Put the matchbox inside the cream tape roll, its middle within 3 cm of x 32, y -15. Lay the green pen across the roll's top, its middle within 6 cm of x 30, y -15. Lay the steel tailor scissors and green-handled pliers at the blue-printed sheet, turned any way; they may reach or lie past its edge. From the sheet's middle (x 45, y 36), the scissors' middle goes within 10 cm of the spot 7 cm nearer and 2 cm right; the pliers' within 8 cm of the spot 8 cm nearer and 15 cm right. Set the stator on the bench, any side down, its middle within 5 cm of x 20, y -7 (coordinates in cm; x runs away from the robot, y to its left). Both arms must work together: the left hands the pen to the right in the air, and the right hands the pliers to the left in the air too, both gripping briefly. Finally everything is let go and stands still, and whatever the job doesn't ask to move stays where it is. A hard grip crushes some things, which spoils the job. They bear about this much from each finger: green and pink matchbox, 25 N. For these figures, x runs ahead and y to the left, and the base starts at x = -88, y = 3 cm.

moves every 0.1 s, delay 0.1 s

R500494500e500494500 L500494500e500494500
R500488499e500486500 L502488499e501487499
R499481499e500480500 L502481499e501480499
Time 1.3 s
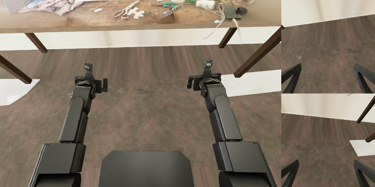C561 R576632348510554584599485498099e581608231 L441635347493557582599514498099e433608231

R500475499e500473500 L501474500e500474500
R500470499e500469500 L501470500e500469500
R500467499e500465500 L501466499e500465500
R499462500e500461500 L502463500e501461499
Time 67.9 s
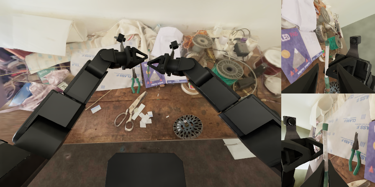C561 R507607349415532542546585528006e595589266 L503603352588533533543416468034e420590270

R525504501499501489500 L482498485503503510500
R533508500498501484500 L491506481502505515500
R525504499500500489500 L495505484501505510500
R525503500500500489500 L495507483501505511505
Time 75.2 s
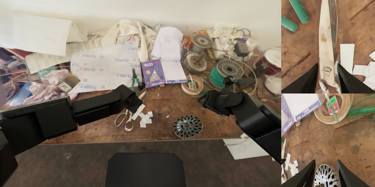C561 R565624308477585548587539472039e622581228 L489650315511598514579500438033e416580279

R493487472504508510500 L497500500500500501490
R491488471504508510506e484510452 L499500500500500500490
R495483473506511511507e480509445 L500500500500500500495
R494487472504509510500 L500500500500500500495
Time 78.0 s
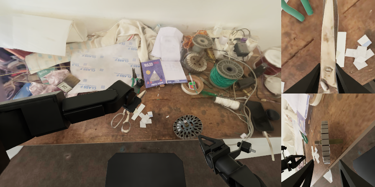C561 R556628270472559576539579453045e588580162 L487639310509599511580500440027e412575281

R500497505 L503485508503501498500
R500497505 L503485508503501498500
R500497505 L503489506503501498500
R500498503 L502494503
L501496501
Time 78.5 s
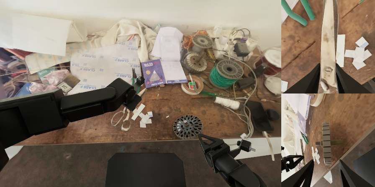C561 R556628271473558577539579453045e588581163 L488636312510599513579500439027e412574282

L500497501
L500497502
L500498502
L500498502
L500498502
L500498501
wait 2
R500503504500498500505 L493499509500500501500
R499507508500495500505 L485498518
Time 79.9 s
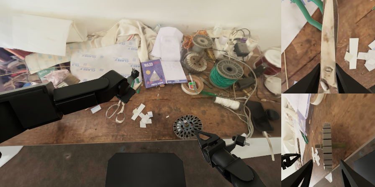C561 R554631275470557576540580455048e588584167 L480635321509598515578502438027e407569283

R499505506 L474500528501499503500
R499506504 L473500527501498503500
R500505504 L471500529501497503500
R500505503 L470500528501498503500
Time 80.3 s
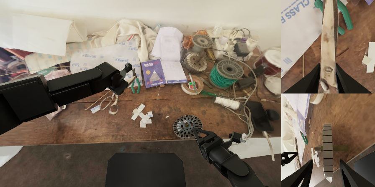C561 R554632277469557576540580456048e588586169 L472634331507598517578505437027e405565285

R500504503 L472500526501498503500
R500504502 L470500528501497504500
R500504501 L470500529501498504500
R500503502 L472500526501498503500
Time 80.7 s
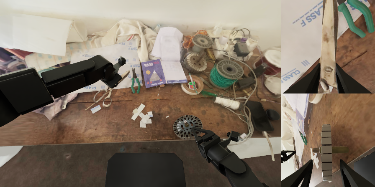C561 R553634279469558576540580456048e588587171 L464634340504598519577509437027e403561286

L471500527501497503500
L468501527501497503500
L471500526501497503500
R501501499499500500495 L471501527501497503500
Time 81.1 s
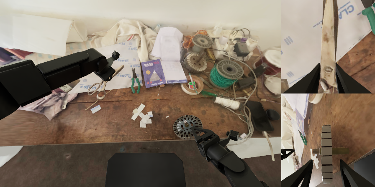C561 R553634279469558576541580456048e588588171 L455634350502598521577512437027e403557288

R501500499499500500495 L473503527501498502500
R501499499500500500490 L475504523500497503500
R501499500500500500490 L486511514500498502500
R501499500500500500490 L498518506
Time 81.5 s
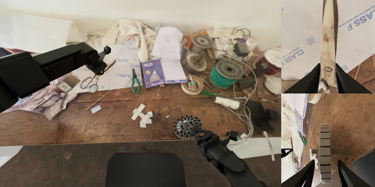C561 R553634279469558575541580455039e588588171 L444634360499597523578515439027e404555290

R501499499500500500490 L502522500
R501499499500500500490 L501520497
R501500499500500500490 L498519495497500502500
R500500499500500499490 L499517495498500502500
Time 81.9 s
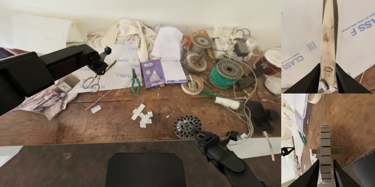C561 R553634279469558575541580455023e588588171 L444638362500597524578515440027e406556292

R500500499499500499490 L501516496
R500499499500500500491 L503515494
R500498500500500500492 L502515494
R500499500500500500495 L501515495
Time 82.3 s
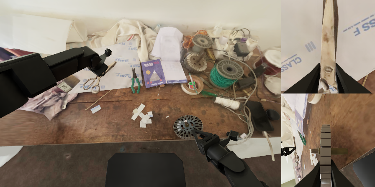C561 R553634279470558575541579455014e588588171 L444641362500597524579515440027e408557292

R500498501500500500495 L501513495
R500499500500500500505 L502512494
L502511495
L502510495
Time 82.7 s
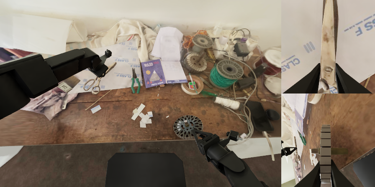C561 R553634279470558575541579455014e588588171 L444642362500597524579515440027e409558292

L502509494
L502508494
L502508494
L502508495
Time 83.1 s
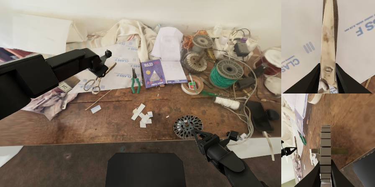C561 R553634279470558575541579455014e588588171 L444643362499597524579515440027e409558292

L502506496
L502503498
hold
hold
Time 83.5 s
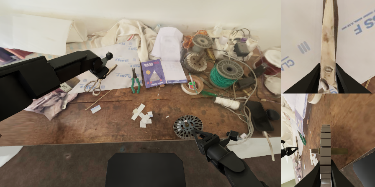C561 R553634279470558575541579455014e588588171 L444645361499597522578515439027e410559292

hold
R500492500500500500490 L500499500500500500522
R500485500 L500499500500500500522
R499476507 L500499500500500500515
R497467514
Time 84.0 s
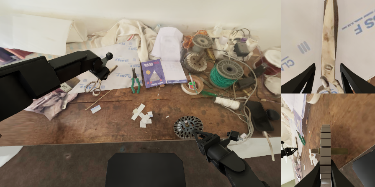C561 R554634278470561574541578452014e588588172 L444645361499597522578515439047e410559292

R496469530504499501490 L500496500
R494471547508499501490 L500494500
R494473547510499500490 L499493500
R495479542508499500490 L499489501
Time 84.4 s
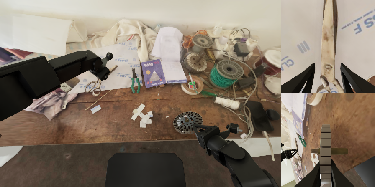C561 R553630286470562572540577450014e588592179 L445645361498598522578515439047e410559292

R494488538504499501490 L499486501
R495488536504500501490 L497487501
R495481541506500500490 L494485501
R494482543506499501490 L493483501
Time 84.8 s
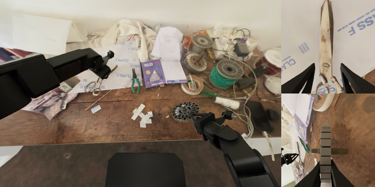C561 R553631297471563572541576450014e588598191 L446642361498598522577515438047e409557293

R494483538506499501490 L495483502
R495487525506500501490e490508517 L495479503
R494494511505499501490e490504503 L496476501
R495500506504500502490 L496471502
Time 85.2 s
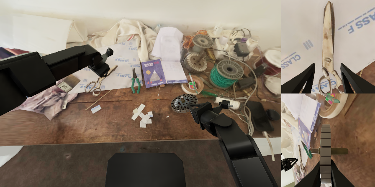C561 R552631306470562573542577452014e588602199 L446637360497598521577516438047e407555292

R499499506504500501490 L496470502
R501497505504501500490 L497471501
R500495506503501500490 L497472500
R499496504 L497473501
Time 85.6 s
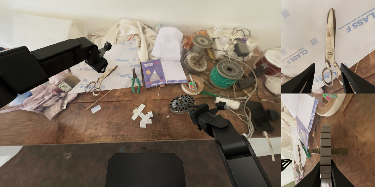C561 R552634307470561574541578453014e586602199 L446628360497598521577516438047e403552291

R499497504 L496476501
R499498504 L496479501
R500498503 L496487500
R500497503 L496488500
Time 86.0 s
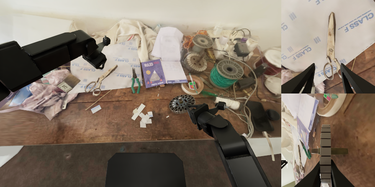C561 R552634307470560574541578454014e586602199 L446621360498598522577516438047e401549291

R500497503 L495488500
R500497503 L495486501
R500497503 L495485501
R500497502 L495486500
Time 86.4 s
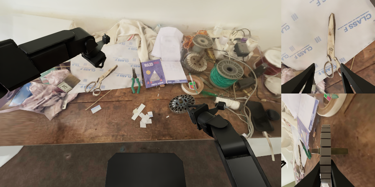C561 R552634307470560574541579454014e585602199 L446619360498598522577516438047e400548291

R500498502 L495487500
R500498502 L495490501
R500498502 L495493501
R500498502 L495495500
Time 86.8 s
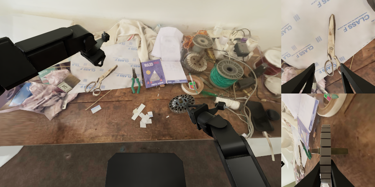C561 R552634308470559575541579454014e585602199 L446617360498597522577516438047e399547291

R500498501 L495495500
R500498501 L495495500
R500498501 L495495500
R500498501 L495496501
L498497500
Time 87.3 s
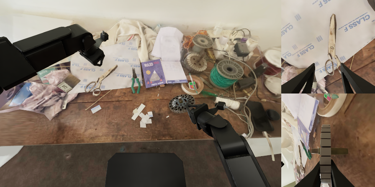C561 R552634308470559575541579454014e585602199 L445616360498597522577516439047e399547290

L500498500
hold
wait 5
R500499500501500500534
R500499500501500500534
